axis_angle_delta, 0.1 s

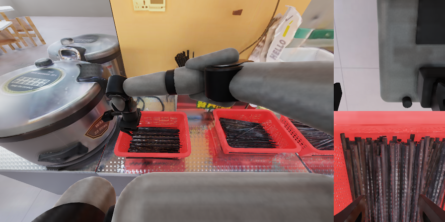R 395 206 148, 1 4 -100, 100 -2 0, 49. L 99 194 -263, 10 0 -100, -1 -100 0, 89. Base. Camera 64 59 609, 70 0 -71, 0 -100 0

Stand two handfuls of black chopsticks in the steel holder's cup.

right position: -0.3 0.3 -3.8; rotation: -0.98 -0.03 0.19 1.7; gripper: 5.0
left position: 0.0 0.0 0.0; gripper: 8.9
base: 0.0 0.0 0.0
